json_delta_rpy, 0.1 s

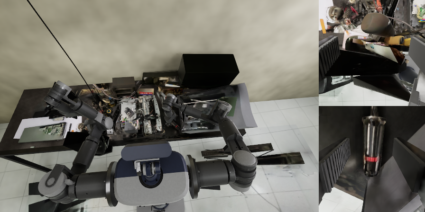R 486 -168 81, 17 -18 -97, 65 -72 25, 49. L 420 415 400, 29 2 -96, 0 -100 -2, 74. Camera -122 -37 1300, 54 -3 -84, -9 -100 -3

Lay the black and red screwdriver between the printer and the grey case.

{"right": {"grip": 0.68}}
